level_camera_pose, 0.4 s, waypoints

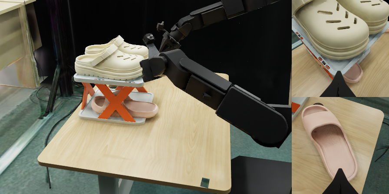R 72 539 1423, -66 74 -13, -19 0 98, 0. L -5 435 958, -47 54 70, 83 -1 56, 0. Camera 653, 0 48 88, 100 0 0
R518635606434574487481500598000 L499609489453554570583499556000

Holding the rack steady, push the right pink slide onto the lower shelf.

R519636606435575487480500598000 L499609490453554570583500556000
